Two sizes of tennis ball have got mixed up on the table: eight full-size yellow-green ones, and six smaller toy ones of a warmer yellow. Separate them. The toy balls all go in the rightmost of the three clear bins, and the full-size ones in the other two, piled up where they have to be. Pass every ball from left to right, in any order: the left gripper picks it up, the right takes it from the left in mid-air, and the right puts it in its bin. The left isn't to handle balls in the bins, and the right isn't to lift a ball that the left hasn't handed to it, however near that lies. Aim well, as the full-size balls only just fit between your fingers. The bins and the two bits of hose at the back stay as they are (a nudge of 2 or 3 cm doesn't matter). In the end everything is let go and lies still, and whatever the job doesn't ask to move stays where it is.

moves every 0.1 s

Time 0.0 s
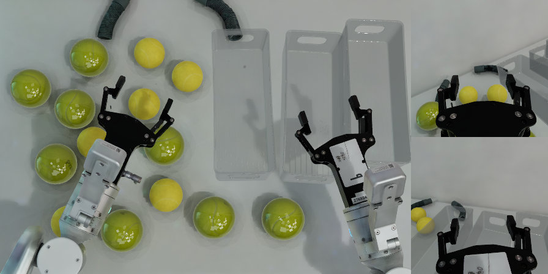C573 R542673311471493595596495529070e580681171 L475676320539495592591519462070e417678186

R499498500500497498500 L500499499497501501500
R498496500500494496500 L500497497494502503500
R495494499501488491500 L498498488488505507500
R491493498502482487500 L497501480483507509500
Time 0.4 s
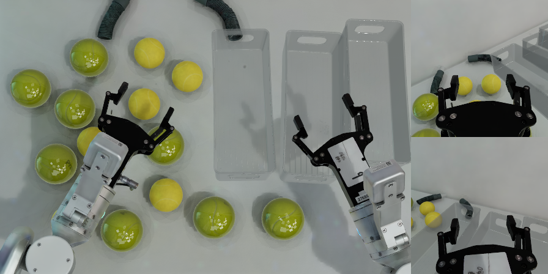C573 R539671310457496590590487542070e585678174 L475678317544512589587518455070e413676186

R486494497503478485500 L495504469480508511500
R480493497503475483500 L495508461478509512500
R476493496502475482500 L495509456479509512500
R475490496503475483500 L494510455479509513500
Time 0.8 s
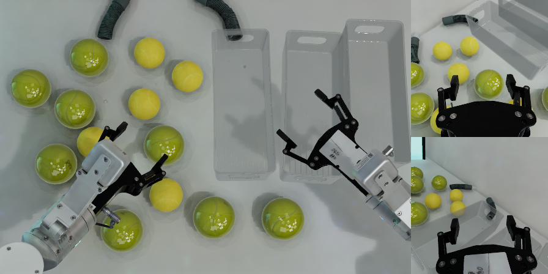C573 R530670307428507569564468570070e596671186 L474684299549548573578513439070e402670186

R473490495503475483500 L495512455478509513500
R473491496503475482500 L496512456478509512500
R471490496503475483500 L501518464480508511500
R471489497503475483500 L503522472482507511500
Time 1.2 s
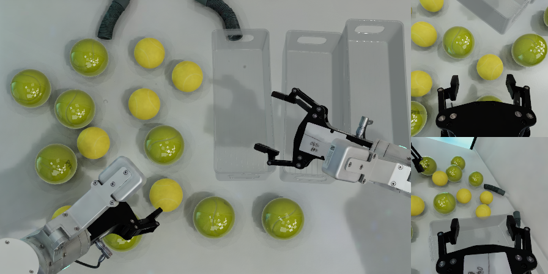C573 R518668304412526539524454586070e598662203 L474692282547575547568503427070e396663192

R469490497503475483500 L506520486487505507500e487472528
R467490497504475484500 L500516502494503506500
R466494497503477485500 L501509504498501502500
R466497498503479486500e478465545 L501502501
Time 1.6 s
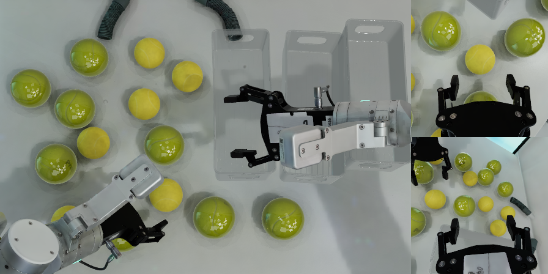C573 R506666301411545509484450585070e590652221 L474697280544581538565500424070e393656200

R474500499502486491500e486469531 L501500500e495491504
R484503501501491493500 Le493489505
R493504500500496497500 L498500502
R496500500 L499499502
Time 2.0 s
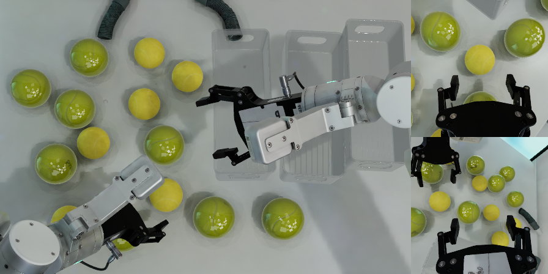C573 R500667301414552500470451582070e586645229 L475697280544581538565501424070e392654200

hold
hold
hold
hold
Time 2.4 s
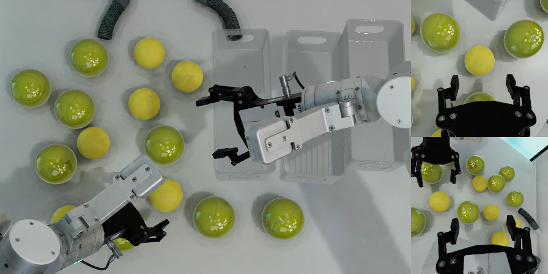C573 R499667301414552500470451582070e586645229 L475697280544581538565500424070e392654201

hold
hold
hold
L502505502
L505510505
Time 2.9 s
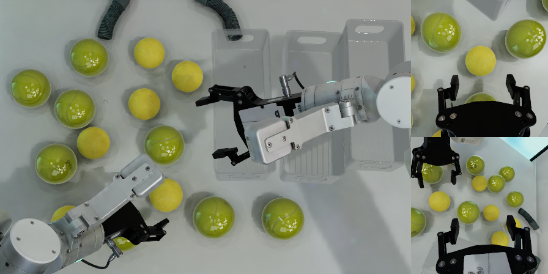C573 R499667301414552500470451582070e586645229 L475698281544581538565500424070e392654201

L509516508
L512519510e506498513
L512519509e505496514
L509517509
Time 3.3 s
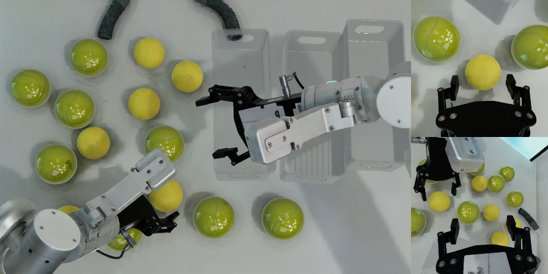C573 R499667301414552500470451582070e586645229 L479705285544581538565500424070e394654205

L508513506
L507511504
L505506502500501500491
L504503500500501500491e499493507
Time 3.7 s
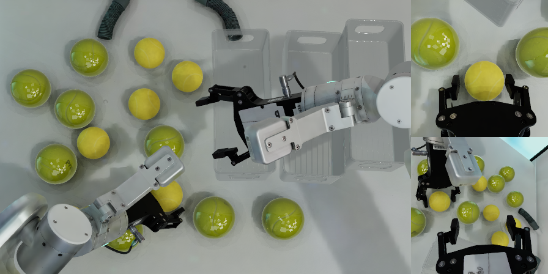C573 R499667301414552500470451582070e586645229 L481709286544581538565500424065e396654207

L503501500500500500472e497491506
L499501501500500501477
L500493501500500500485
L500486500500500500486
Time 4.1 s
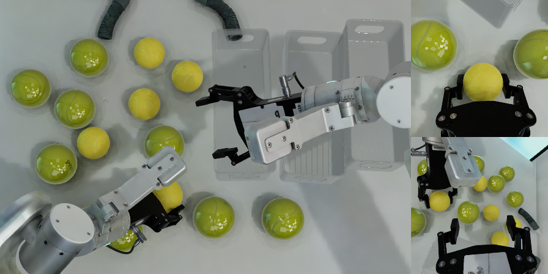C573 R499667301414552500470451582070e586645229 L481708286544582538565500424054e395651209

L501468502499502497486
L502453504497503493490e489475510
L503447513494506486490e489466515
L505451519492509482490
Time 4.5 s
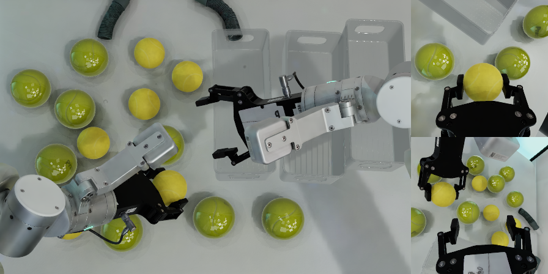C573 R499667301414552500470451582070e586645229 L484691287559576527557484420054e393643213

L503456526490509480490
L506459528490509479490
L511467528490508481490
L515474525491508483490
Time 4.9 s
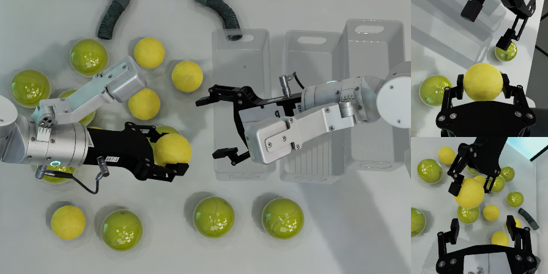C573 R499667301414552500470451582070e586645229 L487676297581558507537457418054e398636222

L517487518494505489490
L515497514497502495490
L510501505
L504500501
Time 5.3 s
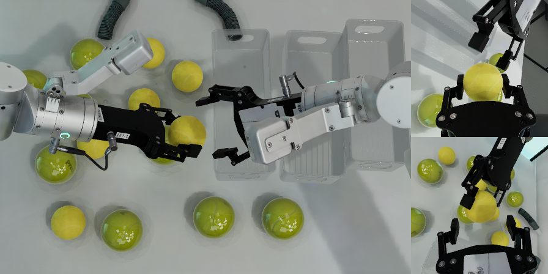C573 R499667301414552500470451582070e586645229 L492674301586552502531451419054e405636229

hold
hold
R494503500
R488506499
R482510497
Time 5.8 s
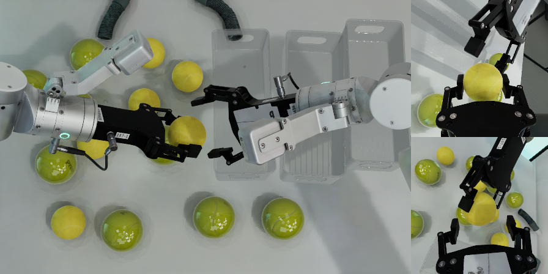C573 R497668301414551500471451582070e585645230 L492674301586552502531451419054e405636229

R480511497e498494504
R482510497e500491505
R489509499
R494504501501500499489
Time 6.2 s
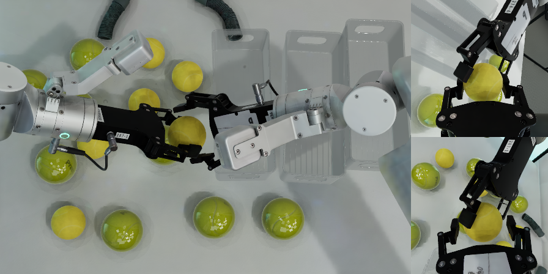C573 R491672300414551500471451582069e584644231 L492674301586552502531451419054e405636229

R495502500501500499489
R497500500500500500471
R497499499500499500477e503491503
R497499500500499500485e504489504
